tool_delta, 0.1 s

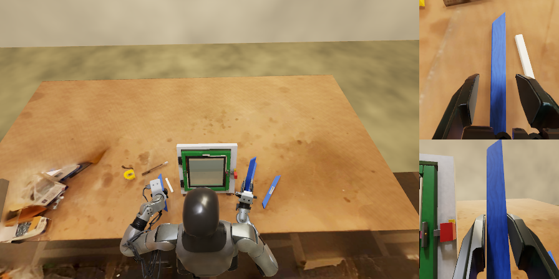R 186 847 325, 22 -22 95, 97 -2 -23, 22. L -261 991 318, -18 77 61, 96 -1 30, 43. Camera 1034, 0 84 55, 100 0 0

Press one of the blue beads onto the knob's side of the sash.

R498436480519511508478 L500500500500500500501
